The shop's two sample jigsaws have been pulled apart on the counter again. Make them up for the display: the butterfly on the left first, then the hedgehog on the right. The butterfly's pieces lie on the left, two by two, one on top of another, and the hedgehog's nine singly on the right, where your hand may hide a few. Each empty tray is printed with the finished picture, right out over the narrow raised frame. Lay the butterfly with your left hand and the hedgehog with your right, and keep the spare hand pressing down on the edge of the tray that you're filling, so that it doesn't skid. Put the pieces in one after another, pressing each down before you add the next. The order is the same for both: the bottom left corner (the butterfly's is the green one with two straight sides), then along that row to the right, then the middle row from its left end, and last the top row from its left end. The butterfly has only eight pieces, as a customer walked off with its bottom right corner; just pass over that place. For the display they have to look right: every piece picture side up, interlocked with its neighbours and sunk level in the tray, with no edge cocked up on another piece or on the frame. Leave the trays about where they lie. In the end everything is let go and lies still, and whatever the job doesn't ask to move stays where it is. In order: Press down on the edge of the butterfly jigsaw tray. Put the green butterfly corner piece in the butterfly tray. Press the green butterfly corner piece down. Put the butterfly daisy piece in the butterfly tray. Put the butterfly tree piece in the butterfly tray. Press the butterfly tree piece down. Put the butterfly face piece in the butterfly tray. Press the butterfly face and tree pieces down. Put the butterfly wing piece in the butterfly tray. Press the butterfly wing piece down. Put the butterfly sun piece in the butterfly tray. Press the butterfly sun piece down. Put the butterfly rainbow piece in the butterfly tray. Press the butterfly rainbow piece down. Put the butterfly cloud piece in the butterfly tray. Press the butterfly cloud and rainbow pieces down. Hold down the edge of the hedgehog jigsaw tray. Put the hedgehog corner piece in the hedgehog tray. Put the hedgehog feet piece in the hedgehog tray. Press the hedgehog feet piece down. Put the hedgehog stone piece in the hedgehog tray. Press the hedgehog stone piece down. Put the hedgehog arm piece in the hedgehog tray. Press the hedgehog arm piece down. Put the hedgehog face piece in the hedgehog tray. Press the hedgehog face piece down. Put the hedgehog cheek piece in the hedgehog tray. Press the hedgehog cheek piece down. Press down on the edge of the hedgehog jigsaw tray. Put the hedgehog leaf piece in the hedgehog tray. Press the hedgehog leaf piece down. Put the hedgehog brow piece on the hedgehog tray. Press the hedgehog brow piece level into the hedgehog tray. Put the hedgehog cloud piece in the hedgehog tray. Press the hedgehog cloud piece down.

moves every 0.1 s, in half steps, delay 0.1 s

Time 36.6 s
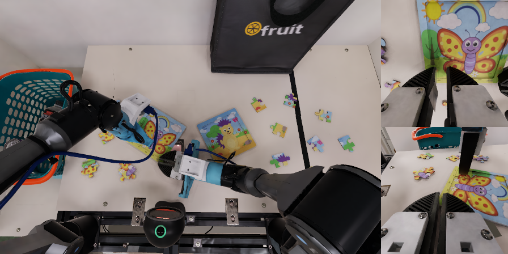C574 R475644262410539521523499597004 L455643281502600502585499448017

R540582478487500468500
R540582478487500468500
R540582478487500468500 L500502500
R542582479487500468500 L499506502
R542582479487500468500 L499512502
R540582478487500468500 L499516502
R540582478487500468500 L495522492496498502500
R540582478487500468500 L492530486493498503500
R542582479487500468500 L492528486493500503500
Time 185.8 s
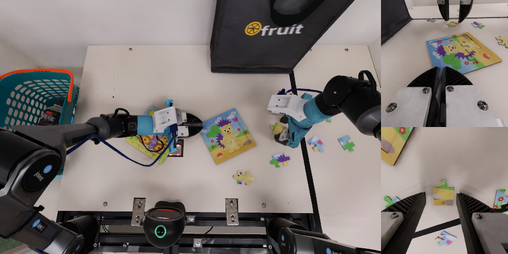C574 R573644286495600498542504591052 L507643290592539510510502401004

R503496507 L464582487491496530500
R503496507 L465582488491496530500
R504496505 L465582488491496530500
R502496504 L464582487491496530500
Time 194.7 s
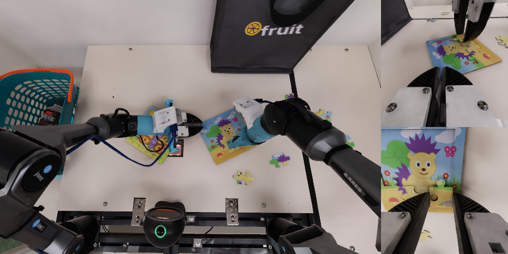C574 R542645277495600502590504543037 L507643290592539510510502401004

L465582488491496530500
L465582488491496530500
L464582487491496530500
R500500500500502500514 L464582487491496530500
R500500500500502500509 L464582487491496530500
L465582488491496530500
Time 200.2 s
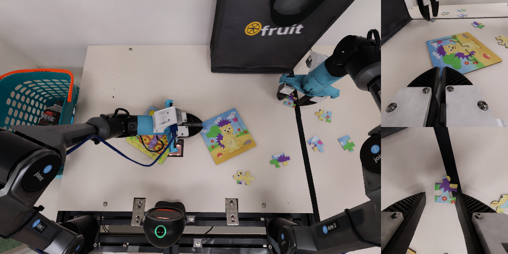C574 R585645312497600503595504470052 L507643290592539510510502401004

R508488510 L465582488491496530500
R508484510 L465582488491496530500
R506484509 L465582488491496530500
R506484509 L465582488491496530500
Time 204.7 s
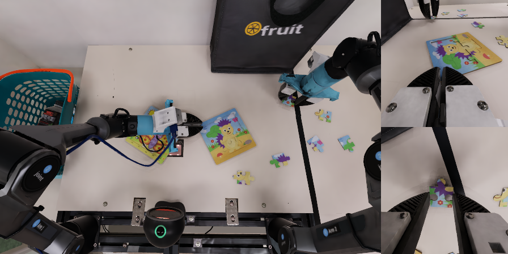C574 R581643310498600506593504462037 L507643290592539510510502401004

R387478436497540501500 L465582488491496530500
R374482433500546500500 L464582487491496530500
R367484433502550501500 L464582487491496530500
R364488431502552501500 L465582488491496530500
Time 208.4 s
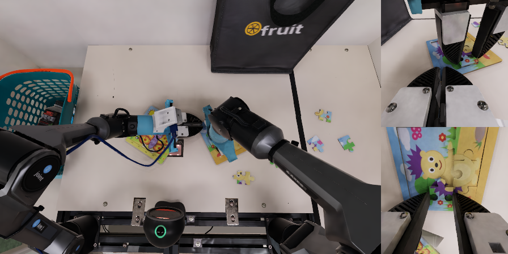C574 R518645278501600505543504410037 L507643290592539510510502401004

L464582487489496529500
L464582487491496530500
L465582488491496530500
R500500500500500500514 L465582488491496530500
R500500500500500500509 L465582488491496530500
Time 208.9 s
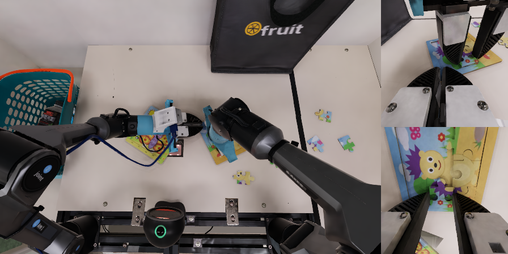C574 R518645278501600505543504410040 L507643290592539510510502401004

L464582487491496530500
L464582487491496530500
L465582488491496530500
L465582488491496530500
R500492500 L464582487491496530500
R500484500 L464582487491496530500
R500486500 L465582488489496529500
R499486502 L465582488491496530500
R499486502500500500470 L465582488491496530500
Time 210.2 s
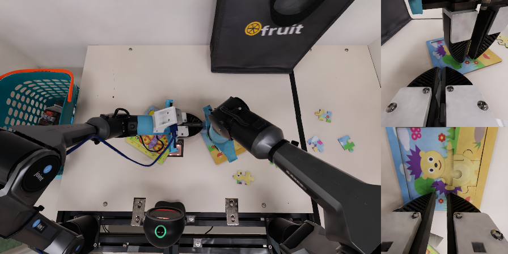C574 R518645278502600504543503410017 L507643290592539510510502401004

R500494500 L465582488491496530500
L465582488491496530500
R500502500 L465582488491496530500
R500506500 L464582487491496530500
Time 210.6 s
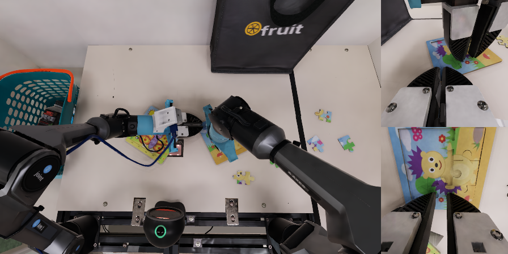C574 R518644278502600505543503410017 L507643290592539510510502401004

R499510502 L464582487491496530500
R499516502 L465582488491496530500
R503522495498500499500 L465582488491496530500
R506528490495500497500 L464582487491496530500
R507528488495500497500 L464582487491496530500
R505522492 L465582488489496529500
R503518495 L465582488491496530500
R501516498 L464582487491496530500
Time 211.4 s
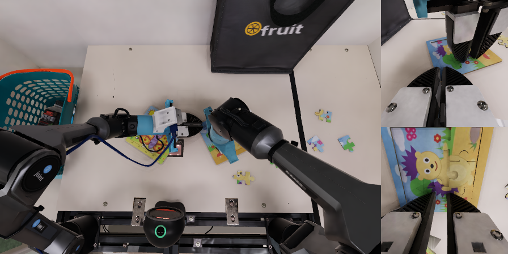C574 R519645276503600503543501410017 L507643290592539510510502401004

R501516498 L464582487491496530500
R501516498 L465582488491496530500
R501514498 L465582488491496530500
R501512498 L465582488491496530500
R501512498 L464582487491496530500
R501512498 L464582487491496530500
R498502503502500501500 L465582488491496530500
R495490508503500502500 L465582488491496530500
R495484508 L464582487491496530500
R496476507 L465582488491496530500
R498470503503492502535 L465582488489496529500
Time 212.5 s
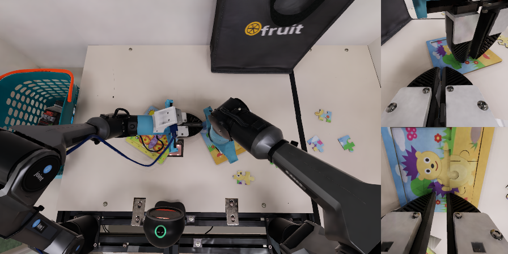C574 R519645277503600503543502410017 L507643290592539510510502401004

R500466500503486502535 L464582487489496529500
R508466491502468501522 L465582488491496530500
R513468482502454501505 L465582488491496530500
R519472474501434498500 L464582487489496529500
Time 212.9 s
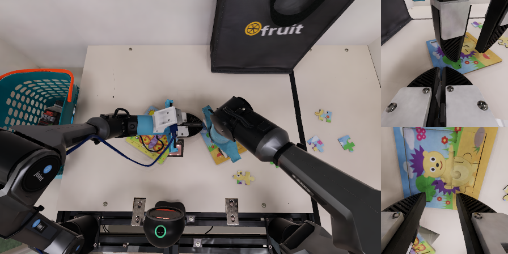C574 R519642277501600506552504415051 L507643290592539510510502401004

R525478464499424497500 L464582487491496530500
R530482460499410497500 L465582488491496530500
R532484456498400499500 L465582488491496530500
R533486455500390500500 L465582488489496529500
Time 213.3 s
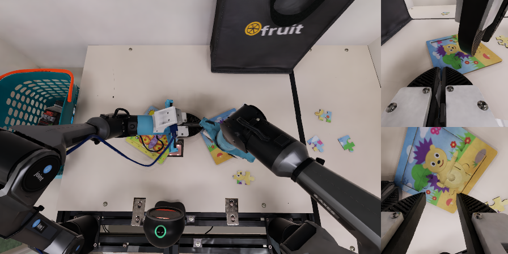C574 R523640271500600506584504446052 L507643290592539510510502401004

R533488455500386500500 L464582487489496529500
R534492453503380499500 L465582488491496530500
R534494453503378499500 L465582488491496530500
R533496455502378501500 L464582487489496529500
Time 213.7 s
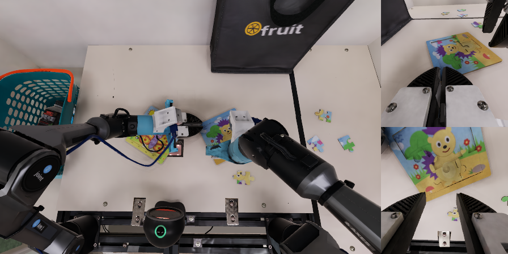C574 R530639263498600503600502509052 L507643290592539510510502401004

R531498458502380501500 L464582487491496530500
R528500459502384501500 L465582488491496530500
R528502459502388501500 L465582488491496530500
R527504460502398501500 L464582487491496530500
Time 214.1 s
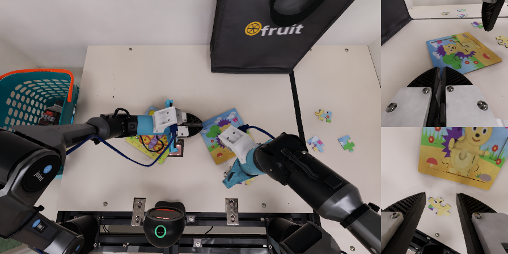C574 R536640256496600500572502570052 L507643290592539510510502401004

R525506464502406501500 L464582487489496529500
R520510468501422503500 L465582488489496529500
R517512473501432503500 L465582488491496530500
R509510482501452503500 L465582488491496530500
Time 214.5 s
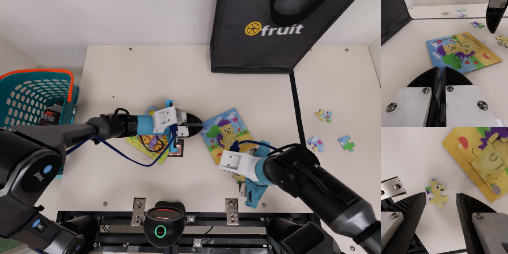C574 R541642250497600497528503596052 L507643290592539510510502401004

R503508492502468504500 L464582487489496529500
R498506499502484504500 L465582488491496530500
R496504502502492504500 L465582488491496530500
R495500504 L465582488491496530500
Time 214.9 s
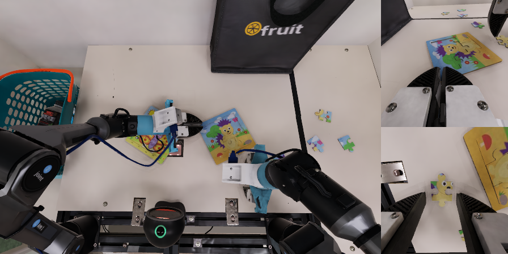C574 R542644248497600496509504600052 L507643290592539510510502401004

R496500502 L465582488489496529500
R496498502 L464582487489496529500
R497498501 L464582487491496530500
R496498502 L465582488491496530500
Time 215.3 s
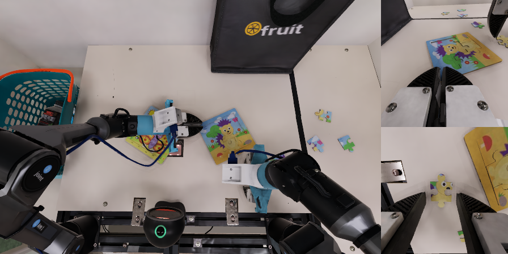C574 R542644249497600497508503600052 L507643290592539510510502401004

R496498502 L465582488489496529500
R497498501 L464582487489496529500
L464582487491496530500
L465582488491496530500
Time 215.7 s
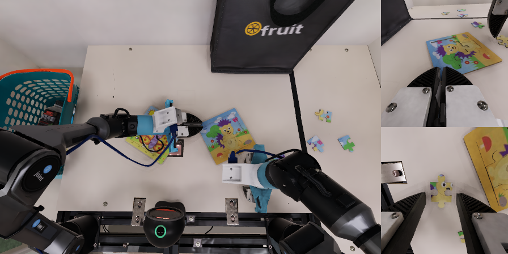C574 R542644249496600497508504600052 L507643290592539510510502401004

L465582488491496530500
R497500501 L465582488491496530500
R494502501 L464582487489496529500
R493504500 L464582487489496529500
R494508499502500501500 L465582488491496530500
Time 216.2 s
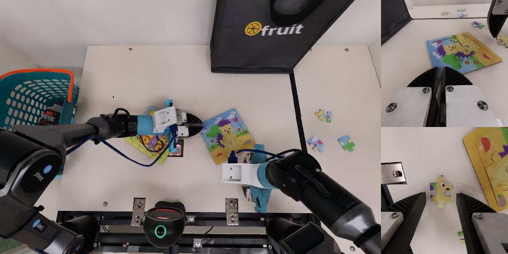C574 R542644249496600497508503600052 L507643290592539510510502401004

R495512497 L465582488491496530500
R495514497 L464582487489496529500
R497514498 L465582488489496529500
R497514498 L465582488491496530500
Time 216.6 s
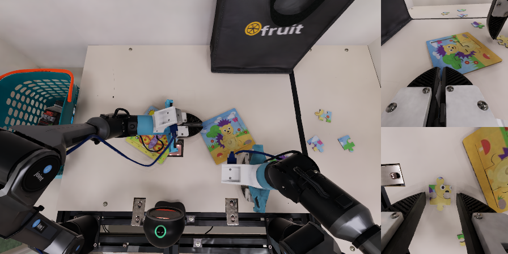C574 R541645249495600499508502600052 L507643290592539510510502401004

R498512496 L464582487491496530500
R498508496 L464582487489496529500
R499506497 L465582488489496529500
R500504496 L465582488491496530500
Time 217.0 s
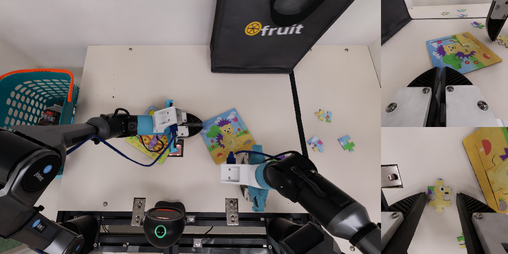C574 R541647249495600499508501600052 L507643290592539510510502401004

R499504494 L465582488491496530500
R499504494 L464582487489496529500
R500504496 L465582488491496530500
L465582488491496530500
L464582487491496530500
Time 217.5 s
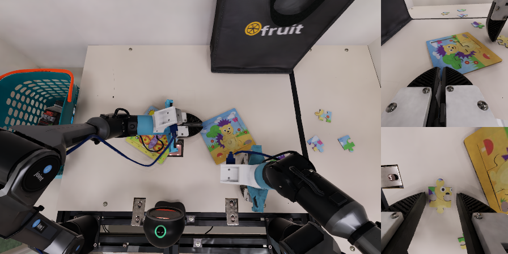C574 R541647249495600498508502600052 L507643290592539510510502401004

L464582487489496529500
L465582488489496529500
R500500500500500500482 L465582488491496530500
R500500500500500500482 L465582488491496530500
R500500500500500500489 L464582487489496529500
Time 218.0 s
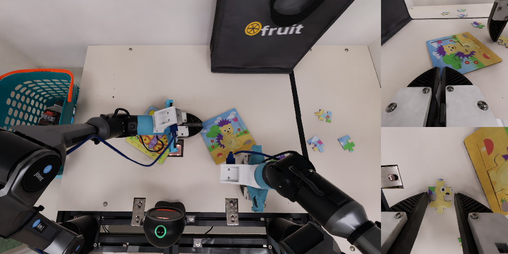C574 R541647249495600498508502600041 L507643290592539510510502401004

L464582487489496529500
L465582488491496530500
L465582488491496530500
R500492500500500500506 L464582487489496529500
R500484500 L464582487489496529500
R494470513500512500500 L464582487491496530500
R489454529500524500500 L465582488491496530500
R476450561502550501500 L465582488489496529500
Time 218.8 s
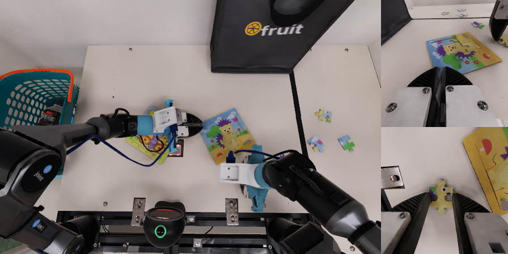C574 R540645250495600498512503599037 L507643290592539510510502401004

R469456580500570500500 L464582487489496529500
R462470599497590501500 L465582488491496530500
R460478609497600501500 L465582488491496530500
R463488611497600501500 L464582487489496529500
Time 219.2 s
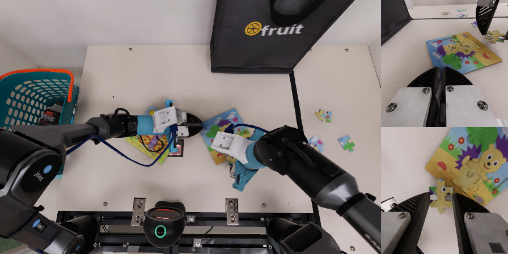C574 R533640263494600500549503587037 L507643290592539510510502401004

R466494606497596501500 L464582487491496530500
R477502582498574499500 L465582488491496530500
R485508561499556497500 L465582488489496529500
R499510535501530498500 L464582487489496529500
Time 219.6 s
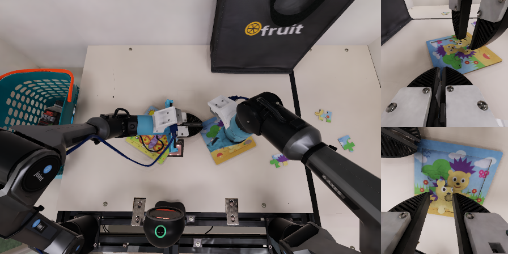C574 R526641278494600501585505552037 L507643290592539510510502401004

R508510521501514498500 L464582487491496530500
R511508516 L465582488491496530500
R511508516 L464582487489496529500
R508504514 L464582487489496529500
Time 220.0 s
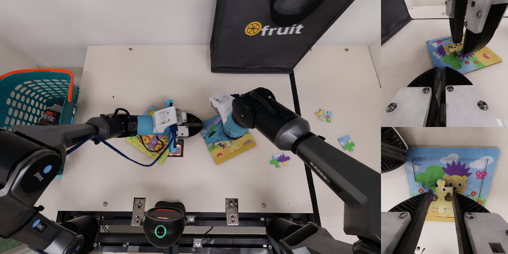C574 R527643280495600500590505544037 L507643290592539510510502401004

R507500511 L465582488491496530500
R506498509 L465582488491496530500
R506496509 L464582487489496529500
R507496507 L464582487489496529500
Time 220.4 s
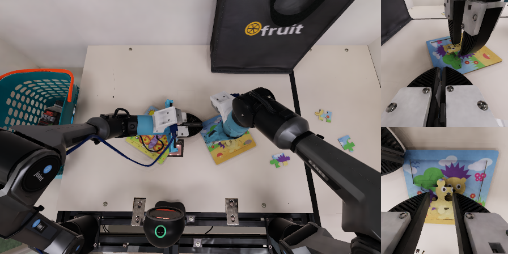C574 R527644281495600500590505543037 L507643290592539510510502401004

R506496506 L465582488491496530500
R504496505 L465582488491496530500
R501496503 L464582487489496529500
R501498503 L464582487489496529500
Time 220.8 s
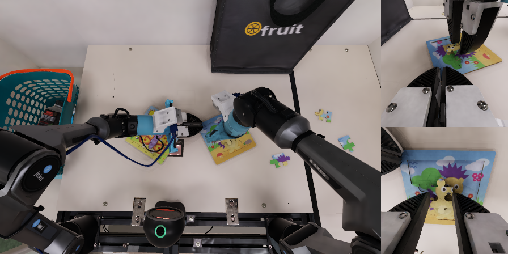C574 R528644281495600501590504543037 L507643290592539510510502401004

L465582488491496530500
L465582488491496530500
L465582488489496529500
L464582487489496529500
R501502503 L464582487491496530500
R505504503502502501500 L465582488491496530500
R505506503 L464582487489496529500
R506508501500504500500 L464582487489496529500
R504506500 L465582488491496530500
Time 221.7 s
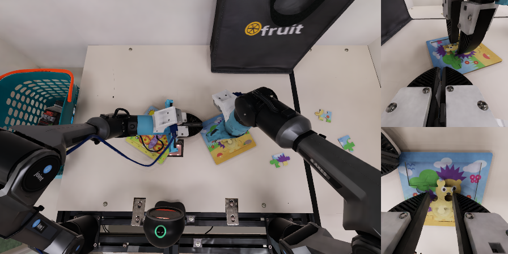C574 R528644282495600502590504543037 L507643290592539510510502401004

R503504499 L465582488491496530500
R502504497 L464582487489496529500
R501504498 L464582487489496529500
R499504497 L465582488491496530500
R500504496 L465582488491496530500
R500504496 L464582487489496529500
R501504498 L464582487489496529500
L465582488491496530500
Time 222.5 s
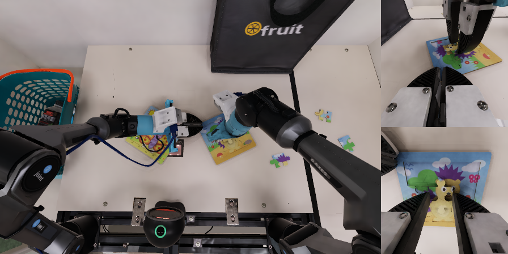C574 R529645282495600502590504543037 L507643290592539510510502401004

L465582488491496530500
R493494496 L464582487489496529500
R488486493 L464582487489496529500
R490488494 L465582488491496530500
R495490497 L465582488491496530500
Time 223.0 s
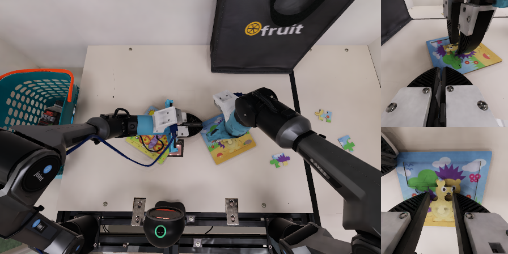C574 R528645282495600502591504541037 L507643290592539510510502401004

R498492499 L464582487489496529500
R500496500 L464582487489496529500
R502498501 L465582488491496530500
R503500499 L465582488491496530500
R504502500 L464582487489496529500
R504504500 L464582487489496529500
R503504502 L465582488491496530500
L465582488491496530500
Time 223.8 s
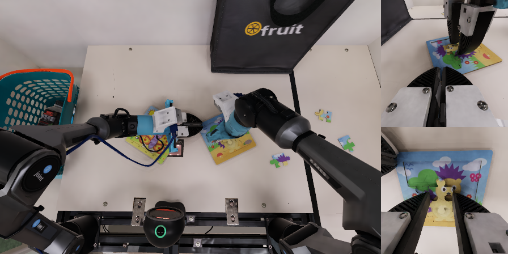C574 R528645282495600502591504541037 L507643290592539510510502401004

L465582488489496529500
L464582487489496529500
L464582487491496530500
L465582488491496530500
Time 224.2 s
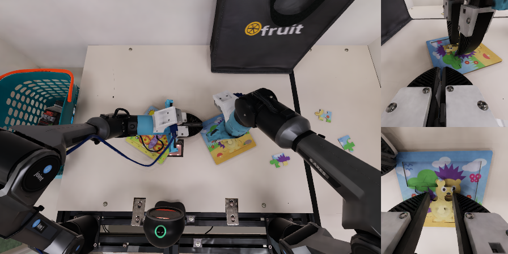C574 R528645282495600502591504541037 L507643290592539510510502401004

L465582488489496529500
L464582487489496529500
L464582487491496530500
L465582488491496530500
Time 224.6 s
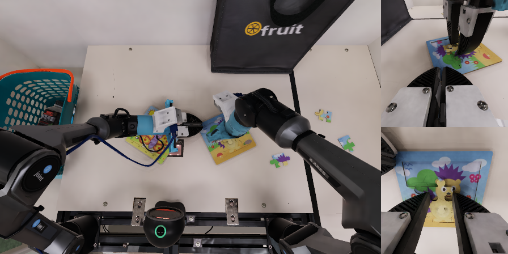C574 R529645282495600502591504542037 L507643290592539510510502401004

R500500500500500500514 L464582487489496529500
R500500500500500500509 L464582487489496529500
L465582488491496530500
L465582488491496530500
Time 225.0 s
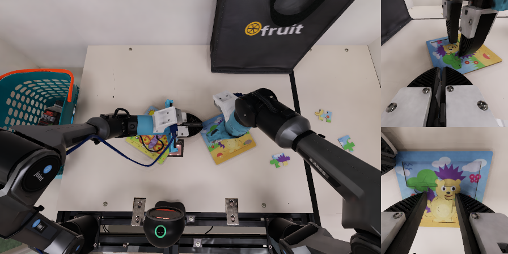C574 R529645282495600502591504542047 L507643290592539510510502401004

L464582487489496529500
L464582487489496529500
R500498500500500500470 L465582488491496530500
R500496500500500500470 L465582488491496530500
R500498500500500500483 L464582487489496529500
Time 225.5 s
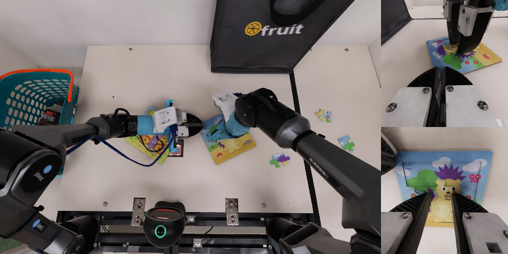C574 R529645282495600502591504542027 L507643290592539510510502401004

R500502500 L465582488491496530500
R504508493497500498500 L465582488491496530500
R507516485493500496500 L464582487489496529500
R506514487495500497500 L464582487491496530500
R506512487495500497500 L465582488491496530500
R506512487495500497500 L465582488489496529500
R506512487495500497500 L464582487489496529500
R506512487495500497500 L465582488491496530500
R506512487495500497500 L465582488489496529500
R505512489495500497500 L464582487489496529500
R505512489495500497500 L465582488491496530500
R505512489 L465582488491496530500
R505512489 L464582487489496529500
R503500495498500499500 L464582487491496530500
R499490502502500501500 L465582488491496530500
R500482500 L465582488489496529500
R500474500 L464582487489496529500
R509468501500506500535 L465582488491496530500
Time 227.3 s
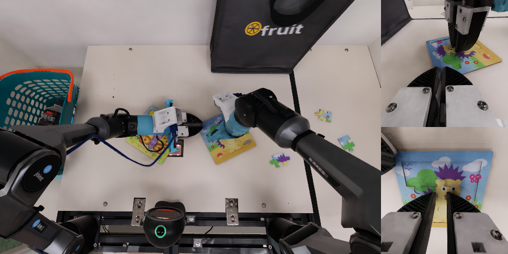C574 R529646282495600502591504542017 L507643290592539510510502401004

R518462504502514501535 L465582488491496530500
R541460514503534502522 L464582487489496529500
R559460523505548503505 L464582487489496529500
R585462527503568502500 L465582488491496530500
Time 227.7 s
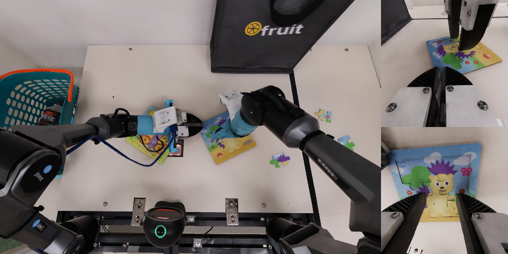C574 R533643282496600501594504533051 L507643290592539510510502401004

R600466525502580501500 L465582488491496530500
R619470525502594501500 L464582487489496529500
R630474527502602501500 L465582488489496529500
R640476529504608500500 L465582488491496530500
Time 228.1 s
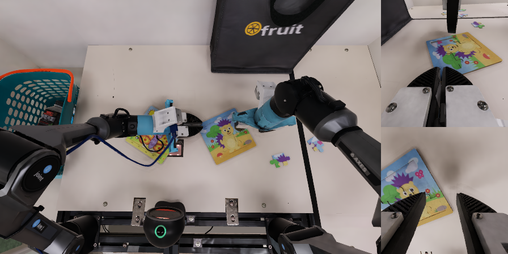C574 R550641286497600503599504487052 L507643290592539510510502401004

R645476532504612500500 L464582487491496530500
R649478534504616500500 L464582487489496529500
R650484535502618501500 L464582487489496529500
R647488533502614501500 L465582488491496530500
